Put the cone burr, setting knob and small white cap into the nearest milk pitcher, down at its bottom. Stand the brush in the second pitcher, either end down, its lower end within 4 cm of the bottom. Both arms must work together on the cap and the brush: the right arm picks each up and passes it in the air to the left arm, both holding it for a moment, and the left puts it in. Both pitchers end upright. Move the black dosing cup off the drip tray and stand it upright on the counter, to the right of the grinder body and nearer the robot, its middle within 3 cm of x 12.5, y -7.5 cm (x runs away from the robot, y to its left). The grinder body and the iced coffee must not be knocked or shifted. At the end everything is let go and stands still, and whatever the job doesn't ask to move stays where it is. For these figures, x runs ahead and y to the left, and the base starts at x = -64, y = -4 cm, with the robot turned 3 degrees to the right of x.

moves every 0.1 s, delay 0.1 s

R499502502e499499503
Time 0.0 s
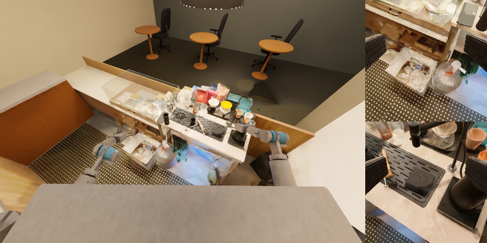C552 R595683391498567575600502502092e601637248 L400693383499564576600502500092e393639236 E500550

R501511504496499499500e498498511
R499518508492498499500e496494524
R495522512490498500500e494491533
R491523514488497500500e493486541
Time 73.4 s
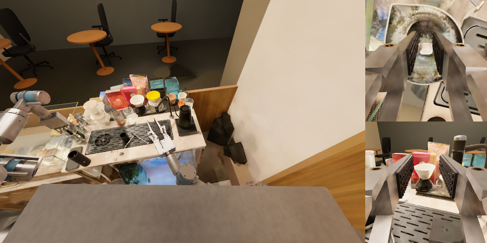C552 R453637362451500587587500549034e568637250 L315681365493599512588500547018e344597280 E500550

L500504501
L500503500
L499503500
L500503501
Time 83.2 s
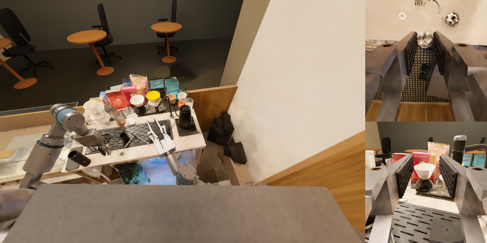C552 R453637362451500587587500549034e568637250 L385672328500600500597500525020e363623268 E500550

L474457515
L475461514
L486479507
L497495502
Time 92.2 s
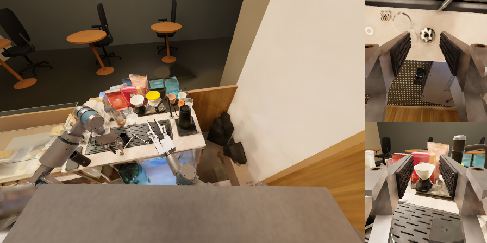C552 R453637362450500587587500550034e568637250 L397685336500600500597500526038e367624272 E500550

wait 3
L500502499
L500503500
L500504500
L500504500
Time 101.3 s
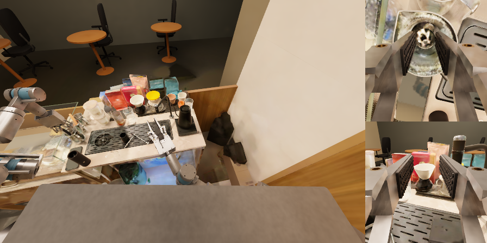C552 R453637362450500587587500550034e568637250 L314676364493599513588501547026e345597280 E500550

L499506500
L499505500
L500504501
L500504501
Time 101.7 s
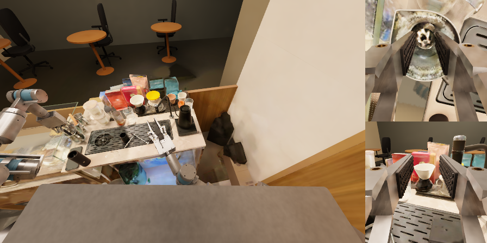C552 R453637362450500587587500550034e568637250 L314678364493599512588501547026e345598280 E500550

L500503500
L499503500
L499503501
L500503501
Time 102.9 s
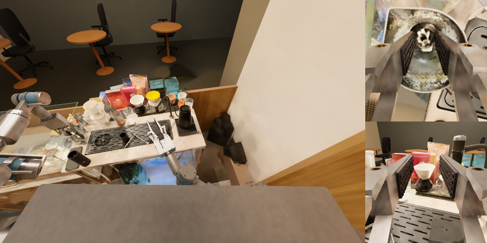C552 R453637362450500587587500550034e568637250 L314683365493599512588501547026e346598281 E500550

L500500500500500500506
hold
hold
hold
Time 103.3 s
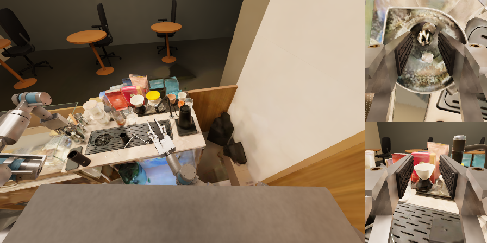C552 R453637362450500587587500550034e568637250 L314683365493599512588501547032e346598281 E500550

hold
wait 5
L499495498
L498489496
L499483495
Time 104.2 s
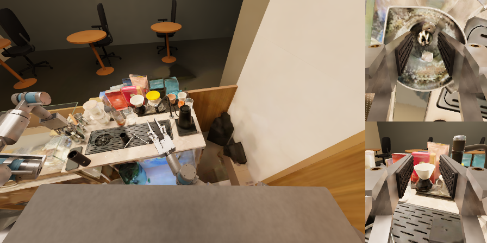C552 R453637362450500587587500550034e568637250 L314682364493599512589501546032e346598281 E500550

L501479496
L501476496
L501473496
L502470495
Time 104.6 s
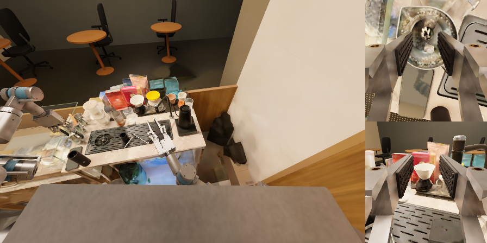C552 R453637362450500587587500550034e568637250 L314672362493599512589501546032e343597279 E500550

L502467495
L511463496
L520460498
L521471499500500500537
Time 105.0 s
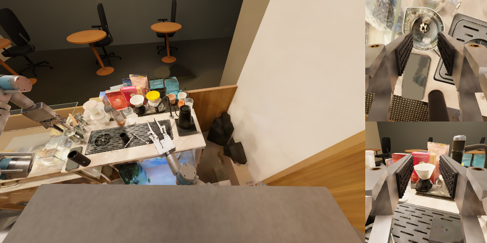C552 R453637362450500587587500550034e568637250 L318655360493599512588501547032e342594279 E500550

L519480499500500500537
L510491500500500500526
L503498500500500500508
L500500500
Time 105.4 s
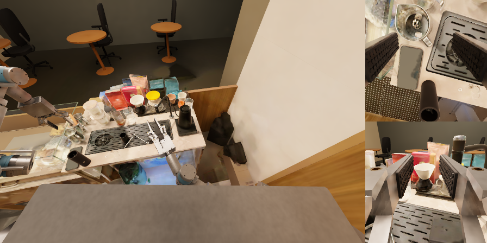C552 R453637362450500587587500550034e568637250 L323650360492599512588501547068e342593281 E500550

hold
hold
L516507503499506500500e504504503
L556525510495521500500e517512513
L602541514492536499500e533520524
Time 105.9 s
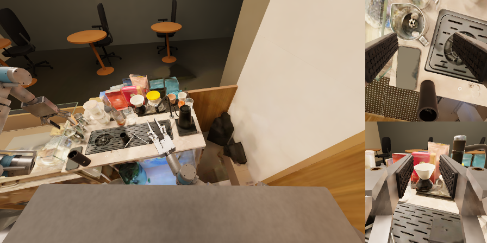C552 R453637362450500587587500550034e568637250 L329652361493599511592502539068e345595283 E500550

L633545510491546499500e545524529
L640538501492549499500e549522528
L623526494495542498500e545517523
L578514493498526499500e530510513
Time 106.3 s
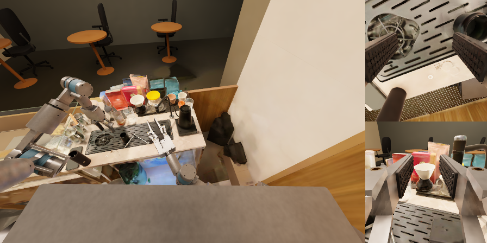C552 R453637362451500587587500549034e568637250 L383670363499600501596502473068e361603293 E500550

L530505497499510499500e512504505
L505501499
hold
hold
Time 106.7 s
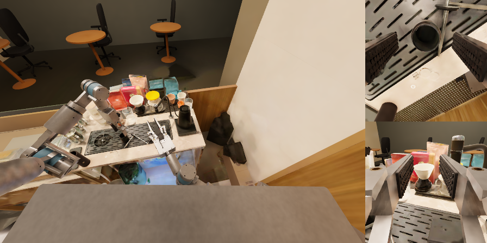C552 R453637362450500587587500550034e568637250 L397672362500600500590500457068e368605295 E500550

hold
L500506499
L500512498
L500514497501499500500
L499514497
L499508498
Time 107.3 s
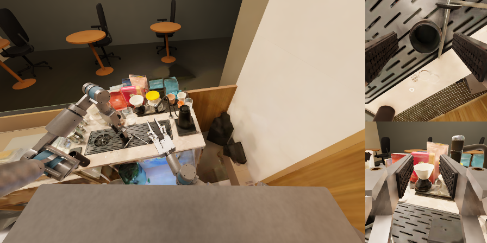C552 R453637362450500587587500550034e568637250 L397676361500600500591500458068e368607294 E500550

L500507500
L500511500
L500511500
L500510500
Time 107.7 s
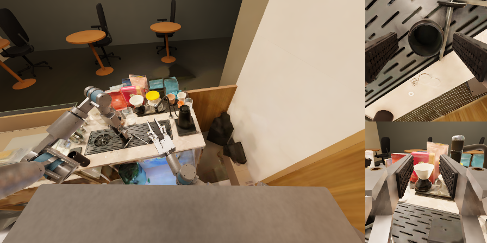C552 R453637362450500587587500550034e568637250 L397680361500600501591501458068e368609292 E500550

L500509500
L500507500
L500503500500500500473
L500501500500500500473
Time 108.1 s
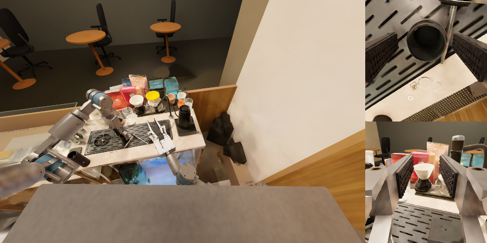C552 R453637362450500587587500550034e568637250 L397683361500600501591501458064e368609291 E500550

L500500500500500500483
L500500500500500500493
L500500500500500500493
L500500500500500500493
L500493500
L500485500
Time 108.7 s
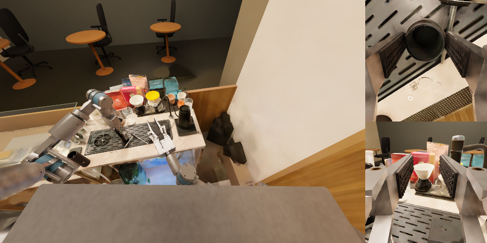C552 R453637362450500587587500550034e568637250 L397683361499600500591501458049e368609292 E500550

L500483499
L500483500
L499491500
hold
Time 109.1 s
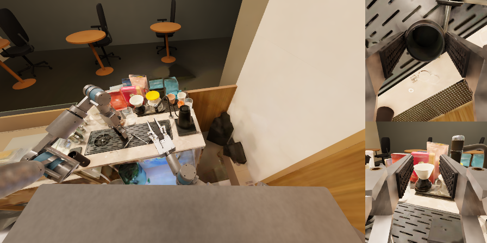C552 R453637362450500587587500550034e568637250 L397677361500600500591501458049e367608293 E500550

hold
hold
L499502494e498503496
L495506478e492512483
L490509460499501499490e486521467
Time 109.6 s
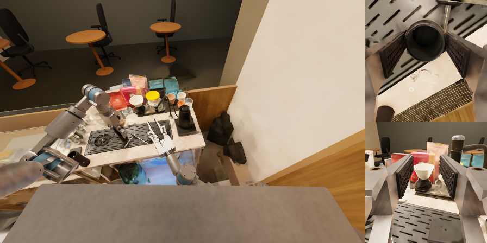C552 R453637362451500587587500549034e568637250 L397676359500600501591501458049e366609290 E500550

L485508447e483524457
L483506444e482521453
L484503452e485515460
L489502467500500501490e490509473
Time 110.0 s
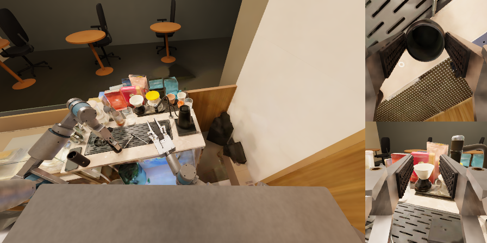C552 R453637362450500587587500550034e568637250 L391679338501600500590499457049e360617275 E500550

L496501486e496503490
L499501496
hold
hold
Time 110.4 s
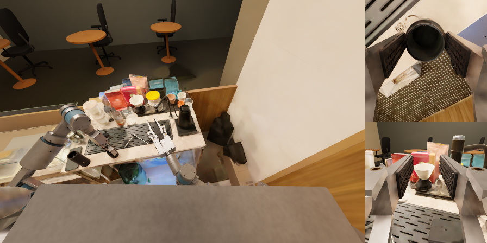C552 R453637362450500587587500550034e568637250 L389679332500600500590500457049e357619269 E500550

hold
L500503500
L500505500
L500505500
L500504500
L500503500
L500504500
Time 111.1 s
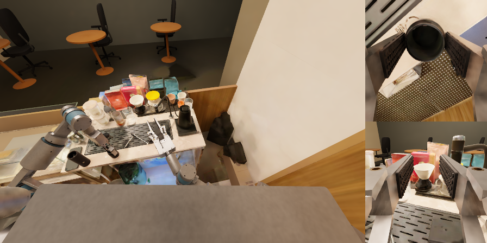C552 R453637362450500587587500550034e568637250 L389680332500600501591500458049e357619268 E500550

L500504500
L500503500
L500503500
L501503500
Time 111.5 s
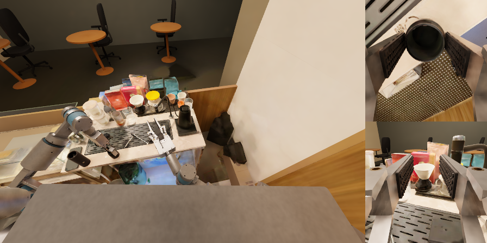C552 R453637362450500587587500550034e568637250 L389682332500600501591500458049e358620268 E500550

L500504500e505504500
L500503501
L501503500
L500503500
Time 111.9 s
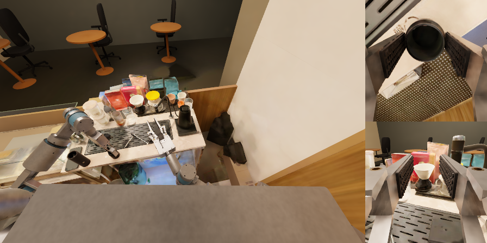C552 R453637362450500587587500550034e568637250 L389683332500600501591500458049e359621267 E500550

L500503500
L500502500500500500517
L500501500500500500517
L500500500500500500513
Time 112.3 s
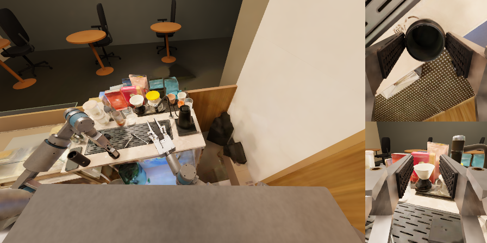C552 R453637362450500587587500550034e568637250 L389684332500600501591500458057e359621267 E500550

hold
hold
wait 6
L500489500
L500477500
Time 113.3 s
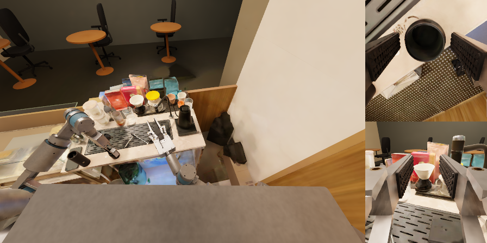C552 R453637362450500587587500550034e568637250 L389683332500600500591500458064e359621267 E500550

L500463501
L500454501
L500460502
L500470502
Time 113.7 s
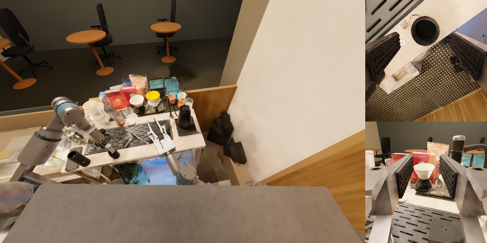C552 R453637362450500587587500550034e568637250 L389666332500600501591501458064e359617274 E500550

L500485501
L500496500
hold
hold
